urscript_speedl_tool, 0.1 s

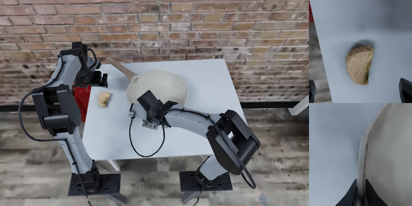R -47 751 405, -29 86 42, 27 -34 90, 8. L -301 705 560, 7 97 23, 100 -5 -8, 98. Camera 829, -2 84 54, 100 2 0

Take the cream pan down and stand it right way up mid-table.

speedl(in_tool([0.004, -0.002, 0.000, -0.03, 0.05, -0.02]), a=5) # right
rq_move(255) # right
speedl(in_tool([-0.017, -0.001, -0.003, 0.07, -0.03, 0.09]), a=5) # left
rq_move(0) # left
